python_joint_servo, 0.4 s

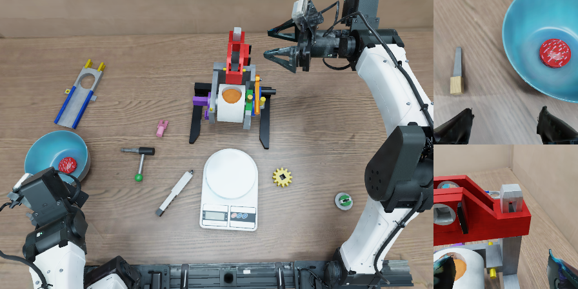R joints 0 121 106 -32 -70 -46, 500 -103 270, 23 94 -25, 97 -24 1, 60. L joints 27 51 26 -28 -21 -25, 185 413 119, 33 58 -74, 86 -51 -1, 46. Camera 65 26 792, 35 0 -94, -3 -100 -1
right.servo_j([0.005, 2.111, 1.844, -0.559, -1.222, -0.808])
right.gripper.move(0.060)
left.servo_j([0.470, 0.896, 0.452, -0.494, -0.375, -0.440])
left.gripper.move(0.046)

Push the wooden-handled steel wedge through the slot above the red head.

right.gripper.move(0.061)
left.servo_j([0.686, 0.901, 0.306, -0.344, -0.271, -0.326])
